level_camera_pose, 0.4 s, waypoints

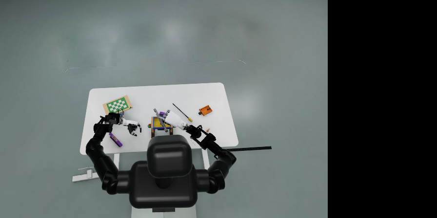R -26 1089 492, -87 50 3, -47 -84 29, 22, tips -45 123 184, -48 167 202, -49 123 148, -68 130 138, -88 137 128. L -191 1238 450, 64 37 -68, 48 50 72, 45, tips 36 106 189, 38 185 200, 43 125 148, 65 130 140, 85 134 133. Camera 1309, 0 88 47, 100 0 0
R494772373413550503453416529022t500500500i500500500m500500500r500500500l500500500 L452809363564537432548550572045t500500500i500500500m500500500r500500500l500500500

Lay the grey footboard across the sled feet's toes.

R485775362422562489438422507000 L452810362564538433548549573052
